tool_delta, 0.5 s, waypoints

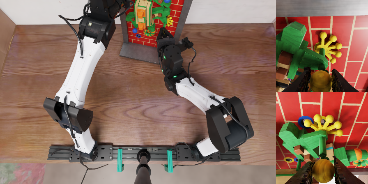R 101 603 487, -8 5 100, 8 100 -5, 23. L -28 393 547, 38 2 92, 4 -100 1, 23. Camera 873, -1 94 34, 100 1 0

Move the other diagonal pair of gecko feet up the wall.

R497493500502498500489 L494506502498497500489
